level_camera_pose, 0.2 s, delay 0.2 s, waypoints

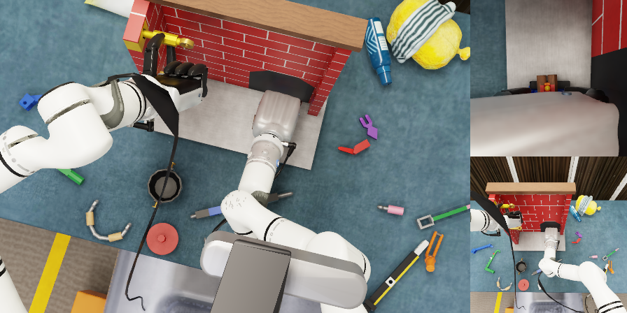R 60 1297 313, -24 97 7, 25 -1 97, 44, tips -13 68 130, -12 133 136, -17 90 80, -35 89 75, -54 94 72. L -108 932 353, -20 18 96, 33 94 -11, 19, tips 20 74 128, 23 117 134, 24 86 78, 40 87 71, 58 93 65. Camera 1360, 0 98 18, 100 0 0
R515824328476597507525499597044t500500500i500500500m500500500r500500500l500500500 L473733338480518596533594489019t500500500i500500500m500500500r500500500l500500500

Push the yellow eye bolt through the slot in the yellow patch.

R515824328475597507525500597050t500501500i500499500 L470733339478517596533594490000t500499500i500501500
